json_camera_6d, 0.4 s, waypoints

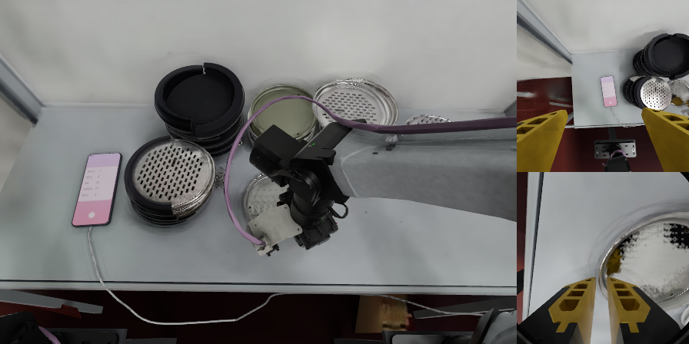R 78 107 534, -1 51 86, -45 -77 45, 14. L -350 -105 306, 1 2 100, 100 4 -1, 94. Camera 541, 1 -49 -87
{"right": {"position": [0.078, 0.107, 0.534], "rotation": [-0.894, 0.383, -0.233, -0.448, -0.771, 0.453], "gripper": 0.014}, "left": {"position": [-0.350, -0.105, 0.306], "rotation": [0.040, -0.999, 0.017, 0.999, 0.040, -0.009], "gripper": 0.094}}

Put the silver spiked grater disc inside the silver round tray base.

{"right": {"position": [0.088, 0.055, 0.454], "rotation": [-0.934, 0.311, -0.177, -0.358, -0.816, 0.454], "gripper": 0.050}, "left": {"position": [-0.350, -0.105, 0.306], "rotation": [0.040, -0.999, 0.017, 0.999, 0.040, -0.009], "gripper": 0.094}}
